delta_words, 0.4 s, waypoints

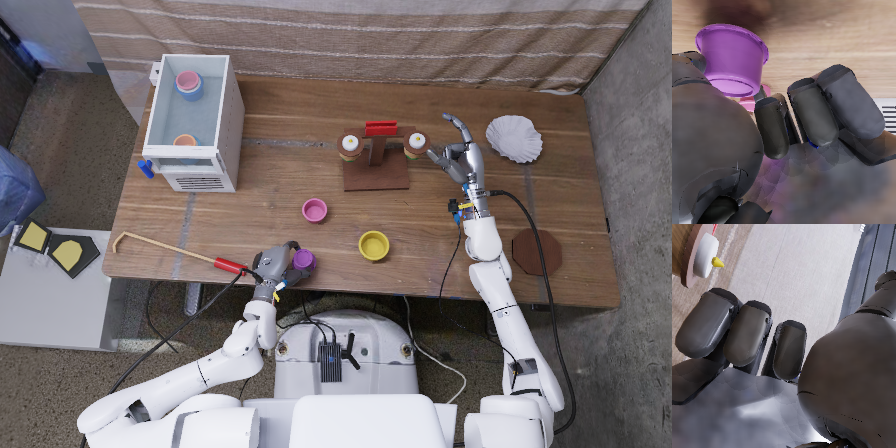R 241 886 575, -89 -25 39, -38 -10 -92, 95, tips -63 -110 232, -68 -224 231, -22 -142 136, 2 -144 130, 17 -149 127. L -81 1166 361, 39 90 19, -48 2 88, 50, tips -76 141 216, -78 203 217, -40 149 120, -16 154 117, 1 158 112. Camera 1221, 1 93 38, 100 -1 0

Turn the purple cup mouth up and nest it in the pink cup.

R left 58 down 52 near 91 tipnear 1 cw 3 tipright 13 L right 23 up 24 away 5 tipnear 12 tipright 18 close 19i500500500
